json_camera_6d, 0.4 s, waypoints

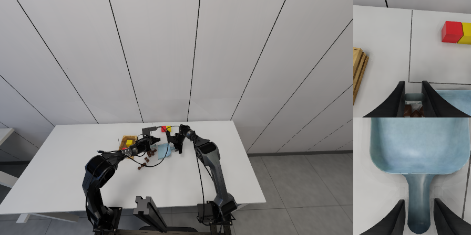R -8 233 1048, -26 68 68, -18 -73 66, 33. L -195 153 988, -8 -1 100, 99 -9 8, 19. Camera 967, 0 -67 -74
{"right": {"position": [-0.008, 0.233, 1.048], "rotation": [-0.948, -0.052, -0.314, -0.179, -0.729, 0.661], "gripper": 0.033}, "left": {"position": [-0.195, 0.153, 0.988], "rotation": [-0.091, -0.996, -0.015, 0.993, -0.092, 0.080], "gripper": 0.019}}

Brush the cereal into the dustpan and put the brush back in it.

{"right": {"position": [-0.008, 0.233, 1.048], "rotation": [-0.945, -0.058, -0.322, -0.178, -0.733, 0.656], "gripper": 0.000}, "left": {"position": [-0.204, 0.148, 0.972], "rotation": [0.124, -0.992, 0.014, 0.990, 0.123, -0.065], "gripper": 0.000}}
